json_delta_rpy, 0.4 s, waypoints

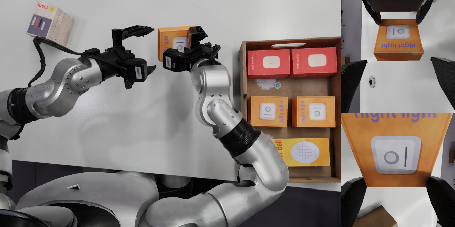R 341 -162 111, 61 24 -75, 79 -10 61, 63. L 321 -79 148, 43 -65 -62, -78 9 -63, 77. Camera 147 -198 740, 7 13 -99, 1 -99 -13

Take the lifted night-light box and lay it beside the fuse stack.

{"right": {"position": {"x": 3.7, "y": 3.5, "z": 7.6}, "rotation": {"roll": -0.1, "pitch": -1.8, "yaw": 0.8}, "grip": 0.64}, "left": {"position": {"x": 17.1, "y": -17.1, "z": -12.5}, "rotation": {"roll": -0.1, "pitch": -1.0, "yaw": 0.7}}}
